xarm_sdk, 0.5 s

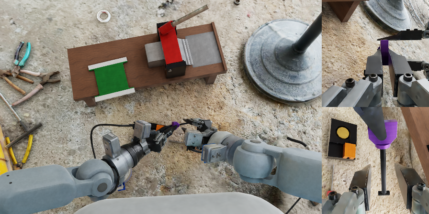R 346 -82 209, 52 47 -71, 84 -15 52, 29. L 335 -45 233, 52 -74 -41, -47 -66 58, 8. Camera 104 7 1197, 29 -2 -96, -5 -100 0
right.set_servo_cartesian([346.3, -81.7, 208.9, 144.0, -28.5, 99.1])
right.set_gripper_position(240)
left.set_servo_cartesian([334.6, -44.8, 233.3, 125.4, -44.3, 8.8])
left.set_gripper_position(66)

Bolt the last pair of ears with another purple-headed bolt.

right.set_servo_cartesian([328.1, -72.2, 231.3, 150.3, -32.4, 104.9])
right.set_gripper_position(836)
left.set_servo_cartesian([319.5, -25.1, 232.8, 132.5, -46.1, -1.6])
left.set_gripper_position(0)
